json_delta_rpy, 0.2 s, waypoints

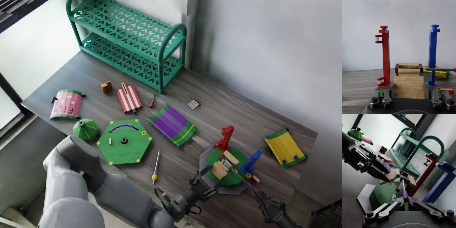R 449 -37 111, 39 90 -18, 80 -23 56, 9. L 443 96 87, 96 -25 -11, -25 -97 0, 57. Camera 62 53 1073, 43 28 -86, 54 -84 0

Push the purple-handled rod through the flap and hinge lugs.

{"right": {"position": {"x": -0.3, "y": 1.2, "z": -0.6}, "rotation": {"roll": -0.2, "pitch": 0.5, "yaw": 0.5}, "grip": 0.00}, "left": {"position": {"x": 0.2, "y": -1.3, "z": -0.6}, "rotation": {"roll": -0.3, "pitch": -0.6, "yaw": -0.5}, "grip": 0.18}}
